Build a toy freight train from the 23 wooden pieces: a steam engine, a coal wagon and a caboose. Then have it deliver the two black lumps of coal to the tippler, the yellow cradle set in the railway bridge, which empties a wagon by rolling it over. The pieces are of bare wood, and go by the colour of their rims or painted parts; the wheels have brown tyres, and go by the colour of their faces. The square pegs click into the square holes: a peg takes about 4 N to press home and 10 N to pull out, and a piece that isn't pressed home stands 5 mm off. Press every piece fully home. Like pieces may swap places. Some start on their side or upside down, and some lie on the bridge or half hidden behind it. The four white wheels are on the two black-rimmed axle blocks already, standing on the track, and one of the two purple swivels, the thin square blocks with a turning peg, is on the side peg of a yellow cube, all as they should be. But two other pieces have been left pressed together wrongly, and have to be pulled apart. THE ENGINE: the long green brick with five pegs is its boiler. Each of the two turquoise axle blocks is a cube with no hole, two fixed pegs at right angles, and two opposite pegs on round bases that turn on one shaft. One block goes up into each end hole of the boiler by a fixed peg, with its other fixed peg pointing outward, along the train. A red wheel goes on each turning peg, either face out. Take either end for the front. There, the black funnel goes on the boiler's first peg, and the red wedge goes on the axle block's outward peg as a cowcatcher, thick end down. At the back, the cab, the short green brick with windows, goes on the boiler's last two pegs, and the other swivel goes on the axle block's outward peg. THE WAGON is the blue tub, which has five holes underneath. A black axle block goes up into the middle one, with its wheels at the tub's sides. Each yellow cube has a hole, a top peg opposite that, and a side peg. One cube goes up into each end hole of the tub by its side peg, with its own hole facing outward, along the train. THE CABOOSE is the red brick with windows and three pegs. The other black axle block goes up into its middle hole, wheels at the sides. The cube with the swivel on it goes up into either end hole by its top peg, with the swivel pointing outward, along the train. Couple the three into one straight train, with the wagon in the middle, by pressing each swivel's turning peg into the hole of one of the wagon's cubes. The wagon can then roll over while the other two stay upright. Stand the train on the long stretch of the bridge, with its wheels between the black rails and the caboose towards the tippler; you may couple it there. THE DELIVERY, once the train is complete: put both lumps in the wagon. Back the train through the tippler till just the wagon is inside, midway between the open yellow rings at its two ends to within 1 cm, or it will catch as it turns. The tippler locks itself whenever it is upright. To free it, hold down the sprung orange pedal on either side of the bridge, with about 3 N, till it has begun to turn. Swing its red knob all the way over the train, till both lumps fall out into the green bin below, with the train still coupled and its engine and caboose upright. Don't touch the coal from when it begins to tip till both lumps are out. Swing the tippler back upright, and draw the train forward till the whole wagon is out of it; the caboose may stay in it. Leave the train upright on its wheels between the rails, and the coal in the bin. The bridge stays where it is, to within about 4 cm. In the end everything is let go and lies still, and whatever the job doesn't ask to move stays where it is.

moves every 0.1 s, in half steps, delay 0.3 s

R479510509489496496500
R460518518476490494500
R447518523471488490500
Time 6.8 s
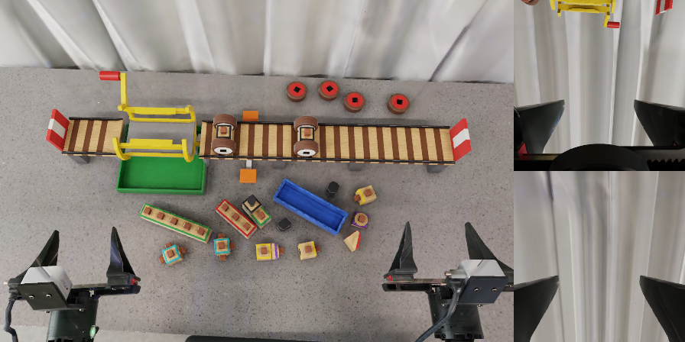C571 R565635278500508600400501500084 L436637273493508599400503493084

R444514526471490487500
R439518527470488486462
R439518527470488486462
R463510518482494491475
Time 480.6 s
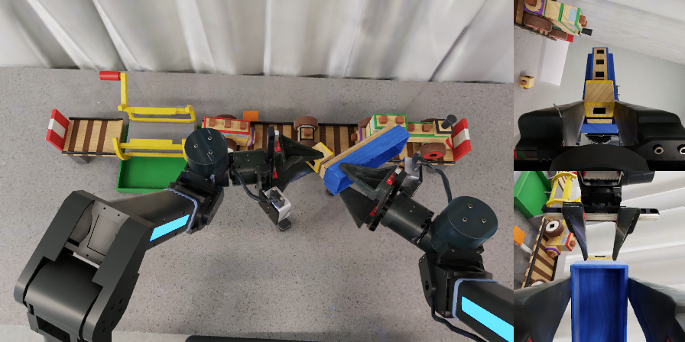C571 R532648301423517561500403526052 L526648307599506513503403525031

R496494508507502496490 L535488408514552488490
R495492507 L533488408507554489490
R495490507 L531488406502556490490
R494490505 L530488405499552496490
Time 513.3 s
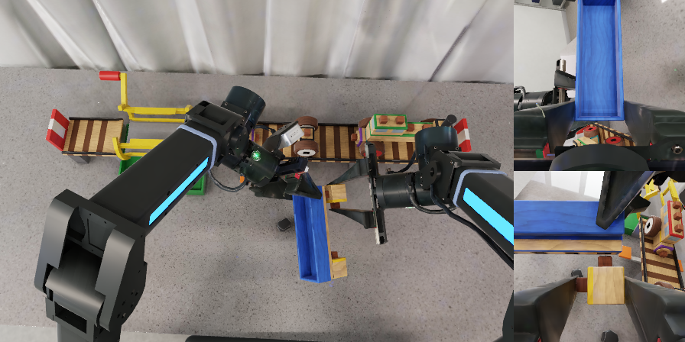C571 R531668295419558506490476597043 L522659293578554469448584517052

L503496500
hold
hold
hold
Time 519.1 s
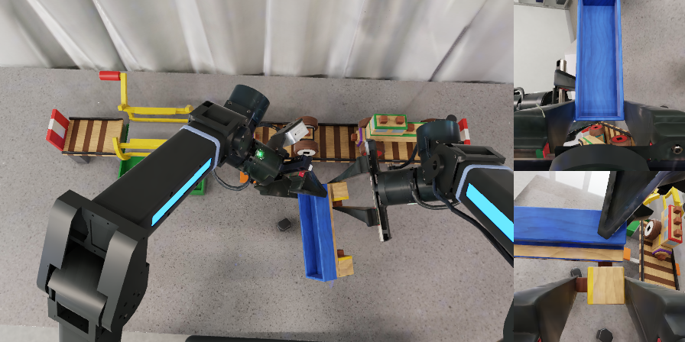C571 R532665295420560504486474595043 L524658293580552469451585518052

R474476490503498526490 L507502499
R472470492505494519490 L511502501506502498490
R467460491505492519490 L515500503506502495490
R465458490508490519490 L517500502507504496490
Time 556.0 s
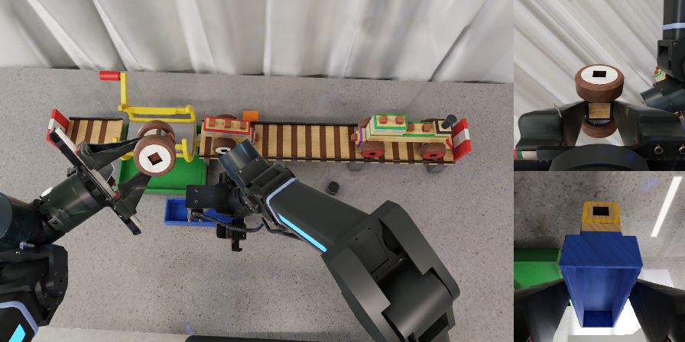C571 R477691294449586498501498400052 L465615298579499561544571445031

R498428520470518533490
R501424520470518533490
R504420520471516534490
R505416519471514534490
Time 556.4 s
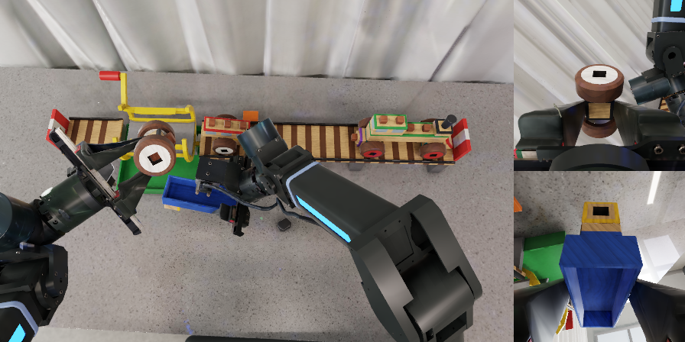C571 R478682298436577493489483402052 L465615298579499561544571445031

R508418522471514534490
R509418524471514534490
R506430532473518533490 L504522517490500498490
R502440540477522532490 L508542535479498497490
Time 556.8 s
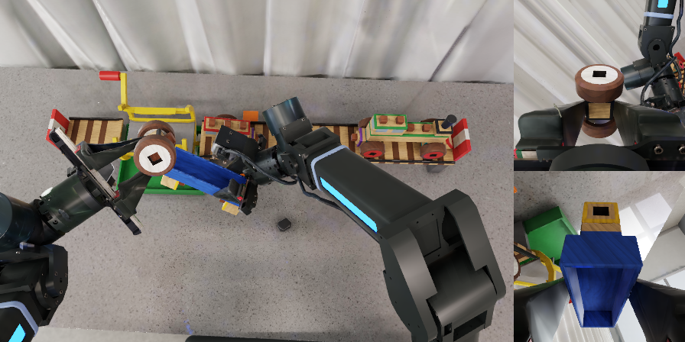C571 R480671303422562490482463409052 L465615298579499561544571445031

R496454548480526529490 L512552542472496495490
R494462552480526529490 L509550542475492495490
R492462550480526532490 L508548538475494495490
R496464545478524534490 L508544538478494495490
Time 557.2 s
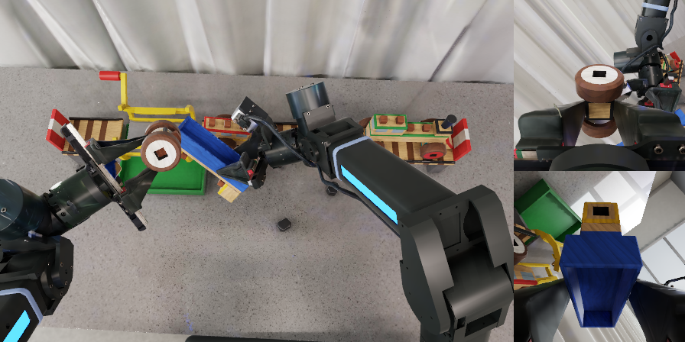C571 R482661310411545492478444420052 L466619300580502561544567440031

R502458537477520535490 L508542535478494495490
R507452530478518536490 L510542534478494495490
R511448519478512536490 L508540532478496495490
R513448510478508534490 L509538529481496495490
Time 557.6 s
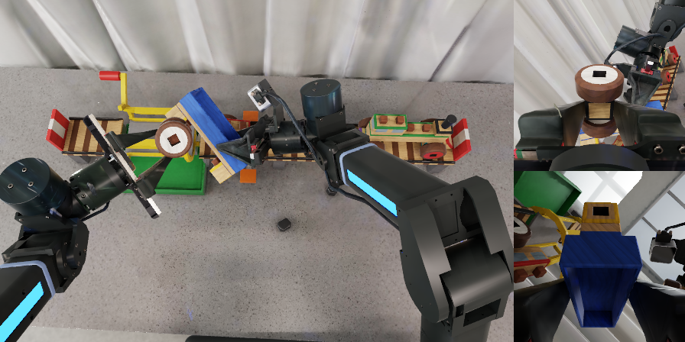C571 R482657319405530505475430434052 L468628308577509563548555432031

R508460504488504523490 L505526519487496497490
R509466498490502519490 L506522516490496498490
R509470492491500518490 L508520516490498498490
R512472493491500518490 L510520518489498499490
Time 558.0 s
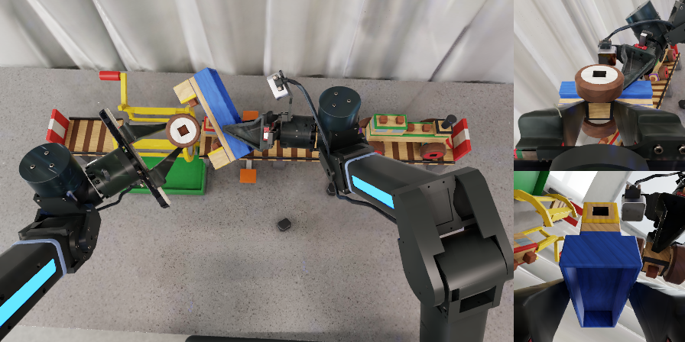C571 R485650323401509512486415449052 L470636314576516563552544426031

R507476496496502511490 L507512512493498498490
R505480496498500510490 L508510509
R505482496498500510490 L510510509496498498490
R508480494498500510490 L513508510
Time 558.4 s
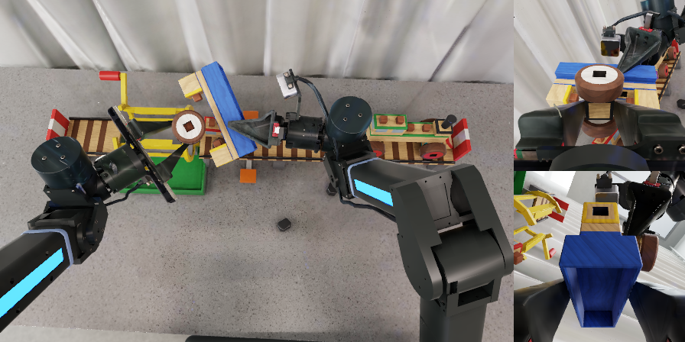C571 R487646323401501512494410456052 L471639316575519563553539425031

R508482494496500508490 L512506511496500501490
R508482494498500510490 L512506511496500501490
R505484496501500507490 L509506508
R503488497 L505508503
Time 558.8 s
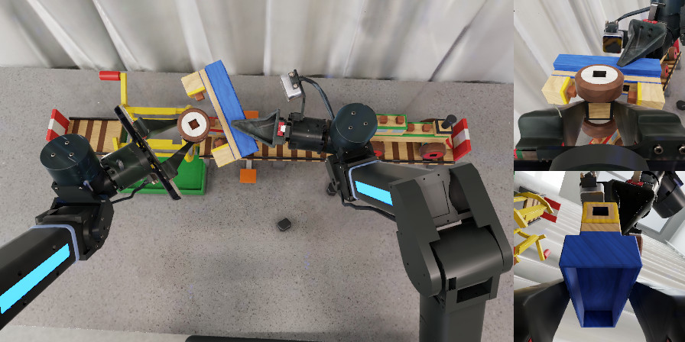C571 R488644322401497512498409460052 L473640318575520563554537424031

R500490500 L503506503
R500492500 L501504502
R498492501
R498492501
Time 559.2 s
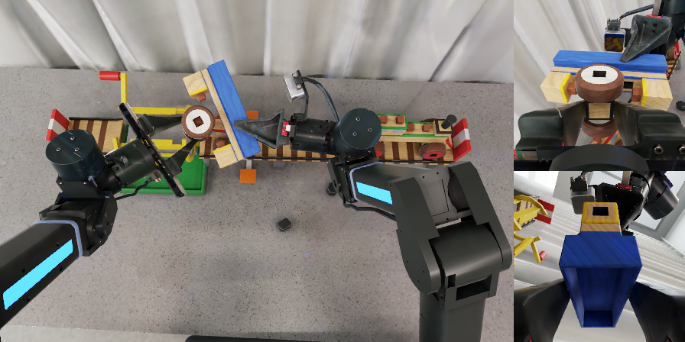C571 R489643321401494511502407462052 L474641319575521562553536424031

R498494501
R498494501
R498496501
hold
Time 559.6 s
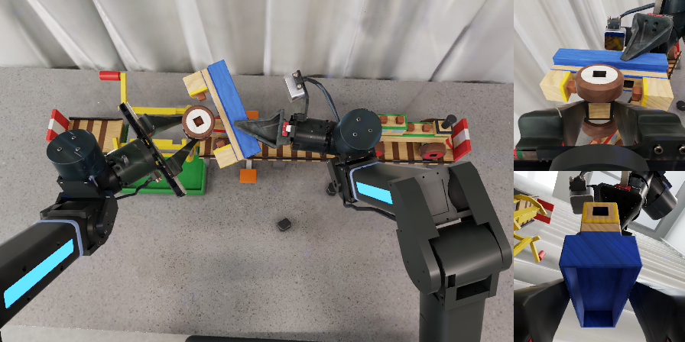C571 R489643321401493511502408461052 L474641319575521563554536424031

hold
hold
L508500504497498497490
L518502506495498497490
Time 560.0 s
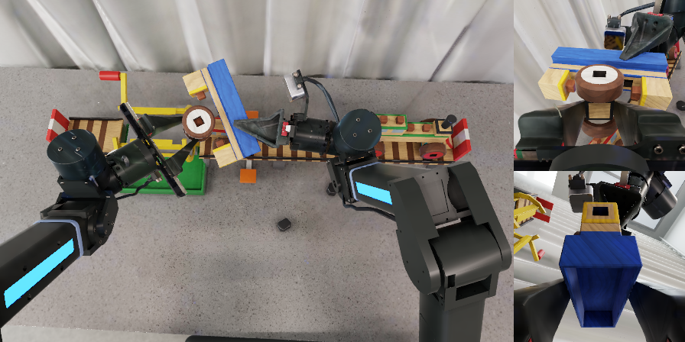C571 R489642321401493511502408461052 L474641319575521563554536424031

L518498506
L514496507
L508496504
L508496501
R500500497 L511496494
